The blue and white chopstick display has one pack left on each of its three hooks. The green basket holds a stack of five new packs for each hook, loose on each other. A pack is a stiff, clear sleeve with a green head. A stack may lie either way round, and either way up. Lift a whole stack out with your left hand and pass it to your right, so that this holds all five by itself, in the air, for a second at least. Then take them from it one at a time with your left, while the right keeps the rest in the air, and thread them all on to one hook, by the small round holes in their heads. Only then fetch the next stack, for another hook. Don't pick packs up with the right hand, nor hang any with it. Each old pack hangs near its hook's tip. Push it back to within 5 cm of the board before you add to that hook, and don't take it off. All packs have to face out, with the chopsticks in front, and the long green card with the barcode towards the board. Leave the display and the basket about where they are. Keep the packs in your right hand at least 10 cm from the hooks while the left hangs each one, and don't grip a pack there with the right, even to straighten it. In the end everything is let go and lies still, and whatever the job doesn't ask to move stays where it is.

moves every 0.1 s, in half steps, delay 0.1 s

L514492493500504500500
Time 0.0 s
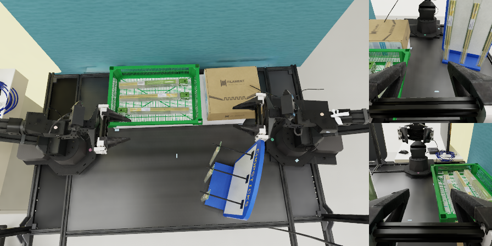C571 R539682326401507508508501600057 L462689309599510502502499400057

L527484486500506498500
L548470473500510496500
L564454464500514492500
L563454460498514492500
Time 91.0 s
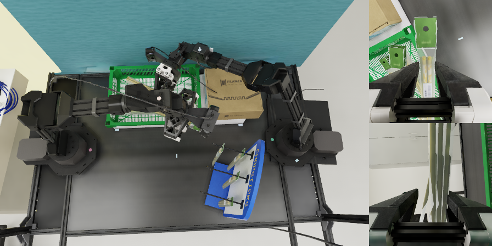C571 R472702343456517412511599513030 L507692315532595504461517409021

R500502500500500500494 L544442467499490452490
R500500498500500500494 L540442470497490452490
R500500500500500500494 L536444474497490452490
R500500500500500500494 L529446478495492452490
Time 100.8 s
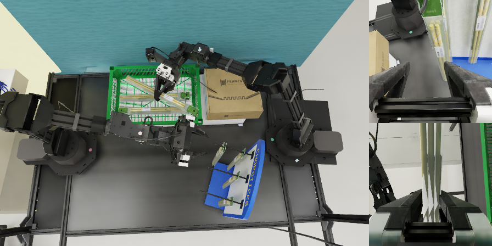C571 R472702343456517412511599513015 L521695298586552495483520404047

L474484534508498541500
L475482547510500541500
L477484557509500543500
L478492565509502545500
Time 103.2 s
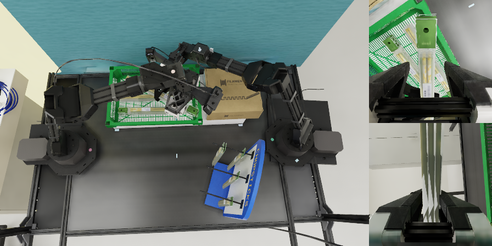C571 R472702343456517412511599513015 L500697334503600498452500412045

L490506507500500504494
L490502505
L490504505
L490502505
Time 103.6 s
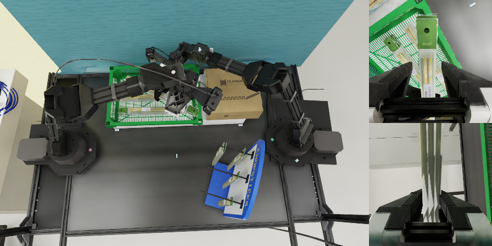C571 R472702343456517412511599513015 L499698335502600498452500412040

L494500506
L496498504
hold
hold
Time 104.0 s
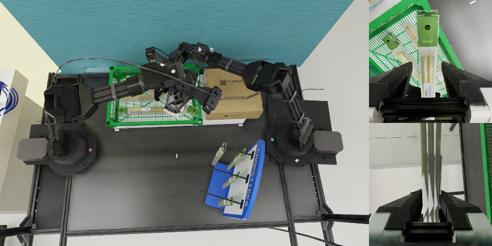C571 R472702343456517412511599513015 L499698335501600498452499412040

hold
hold
L498498500500500500461
L498498500500500500461
L500498498500500500474
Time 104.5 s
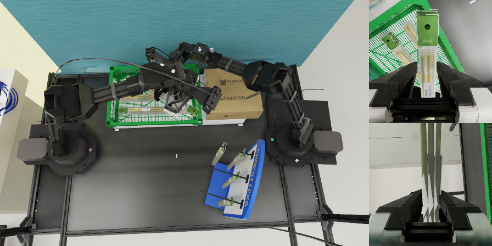C571 R472702343456517412511599513015 L498698335501600498452499412021

L500498500500500498480
L500500500500500500480
L500498498500500500480
R500500500500500500521
R500500500500500500521
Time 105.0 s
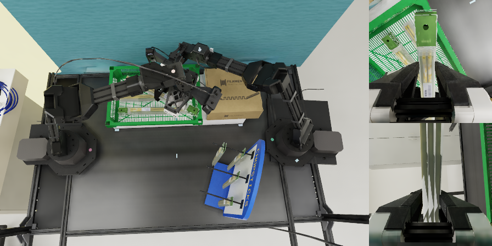C571 R472702343456517412511598513022 L498698335501600498452499412021

R500500500500500500513
hold
hold
hold
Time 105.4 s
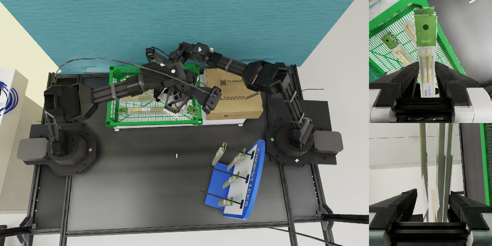C571 R472702343456517412511598513035 L498698335500600498452498412021

hold
L491500481
L482502463
L472500440500498496490
L469500420500500494490
L480500439
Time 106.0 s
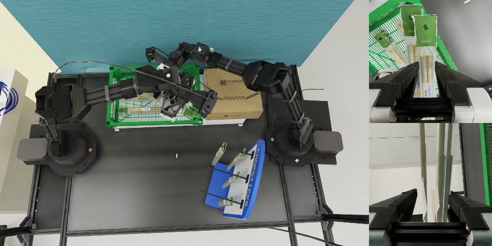C571 R472702343456517412511598513035 L494698328503600499454500411021

R498500498500500500495 L505490452503500482490
R500500500500500500495 L527482458504498468490
R500500502498500500494 L538472462503496458490
R500500502500500500494 L545466457503498454490
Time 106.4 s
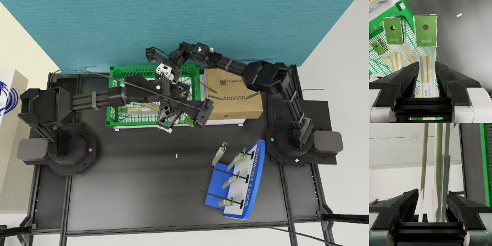C571 R472702343456517412511599513030 L498695321519598501456509411021

R500498500500500500494 L543464459501496454490
R500500500500500500494 L542462460501496456490
R500500500500500500494 L538458462501496456490
R500498500500500500494 L536458464501494454490
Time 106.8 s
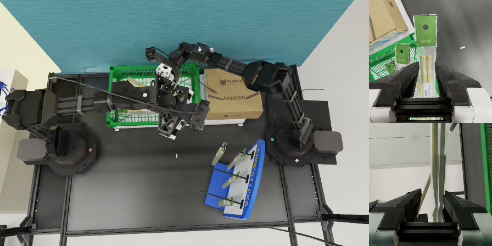C571 R472702343456516412511599513021 L506687315546589502463521410021

R500500500500500500494 L532458462499496454490
R500500500500500500494 L530458464499496454490
R500500500500500500494 L526460468497496454490
R500500500500500500495 L524466469497496456490
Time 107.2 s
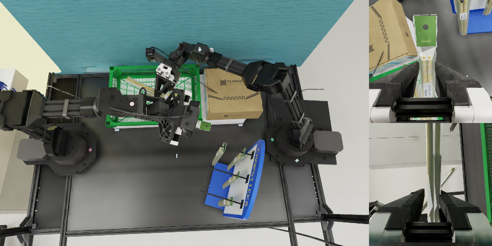C571 R472702343456516412511599513012 L512678310569572504474530408021

R500502500500500500495 L522472471495498456490
R500500500500500500495 L520476471495500456490
R500500498500500500495 L518484475493502455490
R500500500500500500495 L514490475491502455490
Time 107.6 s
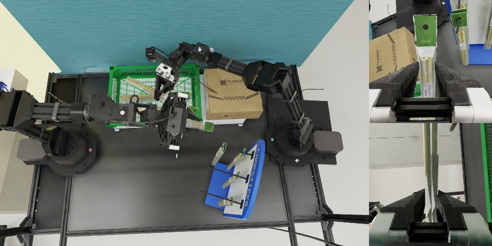C571 R472702343456516412511599513009 L515672307586551503484532407021

R500500500500500500495 L511504477489506455490
R500502500500500500507 L510512475487510457490
L506528474482514461490
L503536482480514465490
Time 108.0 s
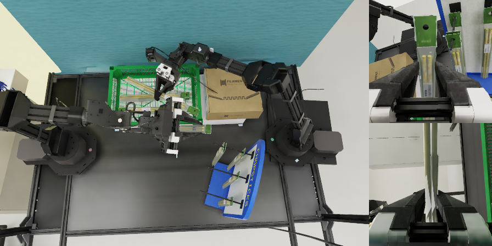C571 R472702343456516412511599513009 L517671302597525496488528405021

L501532490485512479490
L497542490485518483490
L495562486483524483490
L493576484475526484490
